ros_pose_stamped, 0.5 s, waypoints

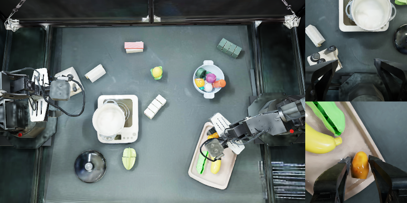R -69 -224 28, -8 34 -94, 80 58 15, 29. L 34 286 209, 2 -35 -94, -100 -1 -1, 61. Camera -155 -1 994, 23 0 -97, -1 -100 0
right_pose: {position: {x: -0.0689, y: -0.2240, z: 0.0277}, orientation: {x: -0.435, y: -0.882, z: -0.138, w: 0.112}}
right_gripper: {position: 0.0285}
left_pose: {position: {x: 0.0335, y: 0.2858, z: 0.2088}, orientation: {x: 0.700, y: -0.691, z: 0.131, w: 0.122}}
left_gripper: {position: 0.0610}

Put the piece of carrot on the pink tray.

right_pose: {position: {x: -0.0688, y: -0.2287, z: 0.0227}, orientation: {x: -0.439, y: -0.882, z: -0.130, w: 0.110}}
right_gripper: {position: 0.0000}
left_pose: {position: {x: 0.0335, y: 0.2858, z: 0.2087}, orientation: {x: 0.699, y: -0.692, z: 0.131, w: 0.121}}
